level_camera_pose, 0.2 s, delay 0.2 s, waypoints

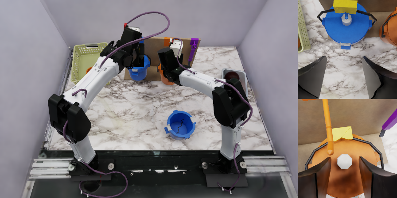R 125 704 614, 19 43 88, 98 -2 -21, 51. L -77 604 546, 4 65 76, 100 1 -6, 66. Camera 852, 0 87 49, 100 0 0
R531676404519543588598498479051 L481651387504565576600501494066

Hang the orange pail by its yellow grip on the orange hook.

R531680404519545587598498480050 L481651386504565576600501494066
